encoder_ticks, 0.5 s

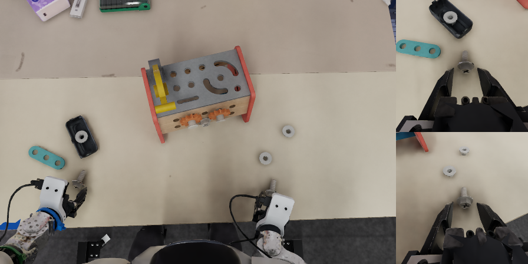R joints 33 -61 31 -52 52 0 -66, 150 -200 23, 72 -24 -64, -31 -95 1, 45. L joints -7 109 -74 -18 -83 -28 -4, 183 293 24, 63 -19 -75, -27 -96 1, 45. Camera 103 -6 847, 26 -1 -97, -2 -100 1
2423,1355,2397,1456,2640,2050,1299,45,1969,3285,1209,1840,1105,1728,2008,45

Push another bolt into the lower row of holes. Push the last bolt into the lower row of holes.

2421,1358,2401,1455,2640,2052,1298,0,1971,3283,1208,1840,1116,1716,2017,0
